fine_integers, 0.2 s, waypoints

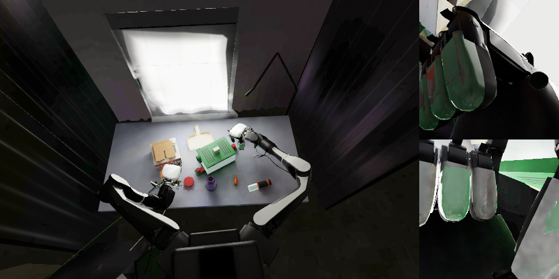R 517 -183 100, -31 56 -76, -91 -40 8, 45, tips 47 106 71, 48 37 75, 23 73 8, 36 71 -7, 49 71 -22. L 350 168 84, 20 -53 -83, 95 -10 30, 42, tips 27 -107 77, 27 -37 80, 18 -73 13, 35 -70 1, 50 -70 -13. Camera -133 8 1280, 51 -2 -86, -9 -100 -2
51693,-18291,10014,-22307,15008,8787,4538,4717,10641,7084,4804,3659,7460,2318,7273,842,3640,7143,-718,4899,7122,-2165,35042,16842,8373,19716,16347,-2537,4204,2659,-10695,7694,2707,-3749,8038,1768,-7308,1251,3470,-7013,128,5045,-7041,-1321

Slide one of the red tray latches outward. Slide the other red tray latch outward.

52655,-17573,8909,-22118,14889,9143,5202,4723,10572,7073,4805,3726,7445,2318,7273,842,3640,7143,-718,4897,7122,-2168,35330,15399,8303,18963,16766,-2850,4822,2673,-10616,7682,2709,-3768,8033,1767,-7308,1250,3470,-7013,127,5045,-7041,-1321
